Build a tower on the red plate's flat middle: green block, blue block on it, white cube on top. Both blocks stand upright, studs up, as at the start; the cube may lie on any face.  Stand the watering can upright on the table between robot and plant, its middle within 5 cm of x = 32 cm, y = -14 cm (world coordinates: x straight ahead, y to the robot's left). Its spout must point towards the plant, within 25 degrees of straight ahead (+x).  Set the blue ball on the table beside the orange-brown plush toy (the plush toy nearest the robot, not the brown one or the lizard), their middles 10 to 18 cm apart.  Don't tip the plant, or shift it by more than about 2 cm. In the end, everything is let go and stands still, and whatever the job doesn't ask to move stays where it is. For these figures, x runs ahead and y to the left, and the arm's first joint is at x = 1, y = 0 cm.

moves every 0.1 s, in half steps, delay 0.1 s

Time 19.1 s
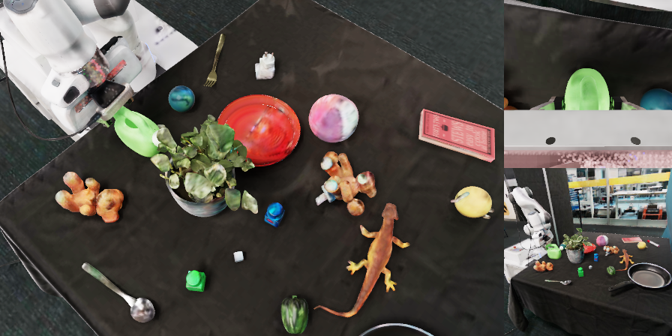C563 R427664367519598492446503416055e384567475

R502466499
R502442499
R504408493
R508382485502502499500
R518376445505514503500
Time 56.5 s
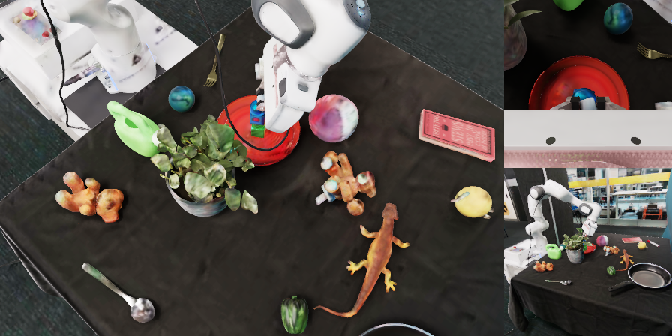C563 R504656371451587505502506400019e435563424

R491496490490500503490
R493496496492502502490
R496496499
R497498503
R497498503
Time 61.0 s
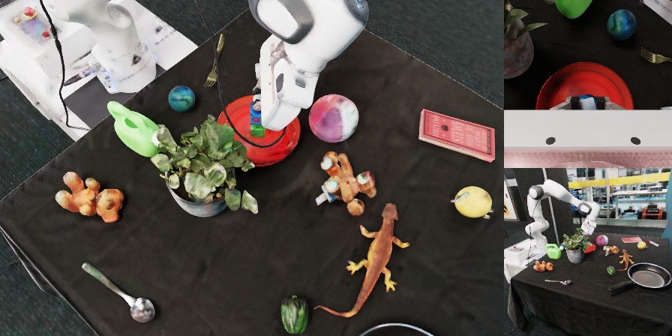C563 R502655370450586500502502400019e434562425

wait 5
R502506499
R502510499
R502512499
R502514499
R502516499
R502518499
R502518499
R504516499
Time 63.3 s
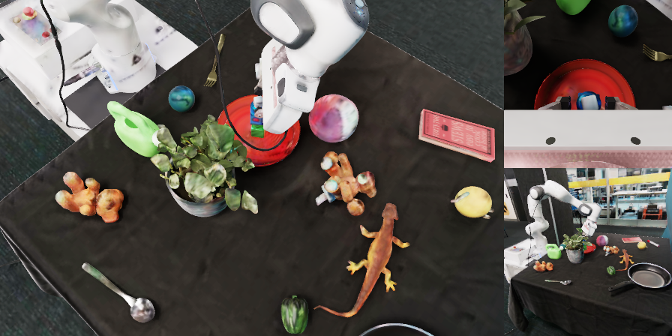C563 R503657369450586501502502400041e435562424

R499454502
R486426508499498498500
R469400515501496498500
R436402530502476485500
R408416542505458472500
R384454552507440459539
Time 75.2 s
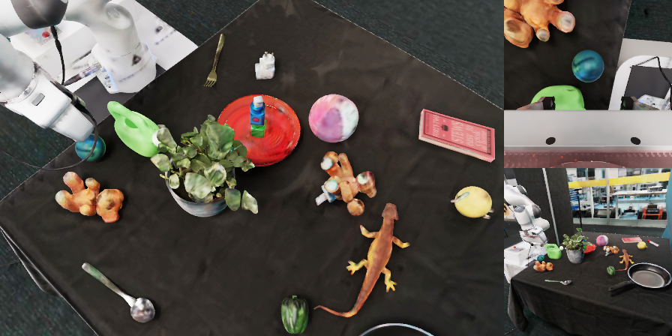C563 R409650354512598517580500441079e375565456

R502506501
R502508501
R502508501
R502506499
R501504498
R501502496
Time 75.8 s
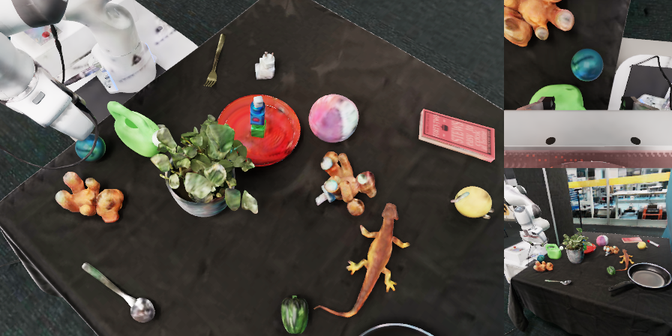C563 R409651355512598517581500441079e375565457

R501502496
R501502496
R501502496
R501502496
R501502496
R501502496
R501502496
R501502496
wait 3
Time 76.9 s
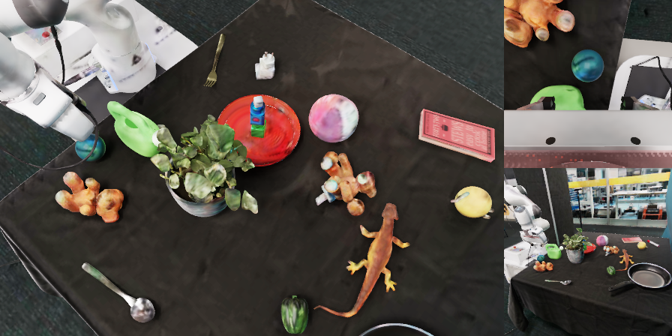C563 R410651354512598517580500441079e375565457

hold
hold
hold
hold
hold
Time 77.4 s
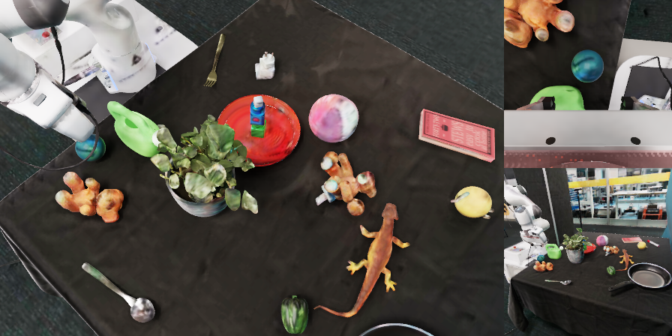C563 R410651354512598517580501441079e375565456

done
